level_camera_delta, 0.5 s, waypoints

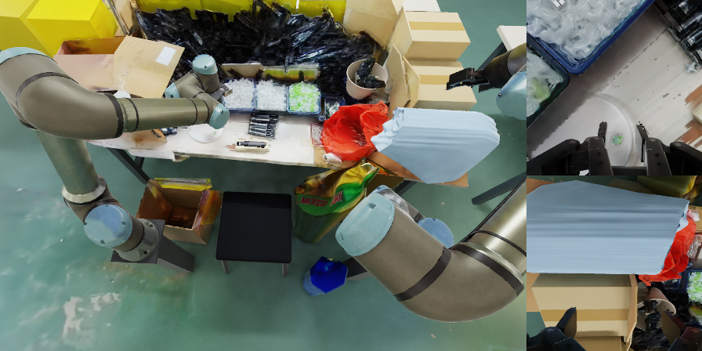R 554 548 542, 0 88 48, -100 -3 4, 88. L -202 915 707, -1 100 0, 68 1 -74, 33. Camera 972, -1 90 44, 100 1 0

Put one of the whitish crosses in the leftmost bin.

L571509492500558500501
